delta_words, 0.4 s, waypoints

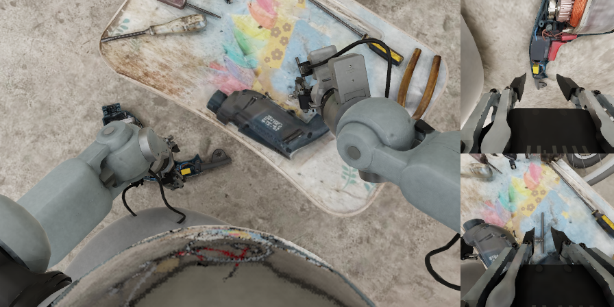R 139 914 323, -17 82 56, 96 0 29, 31. L -108 1154 204, 25 96 9, -22 -4 97, 60. Camera 960, 0 98 20, 100 0 0

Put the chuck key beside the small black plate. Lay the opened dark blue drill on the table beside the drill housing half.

R left 4 down 36 away 22 tipnear 1 close 31 L right 11 down 47 tipnear 1 close 40
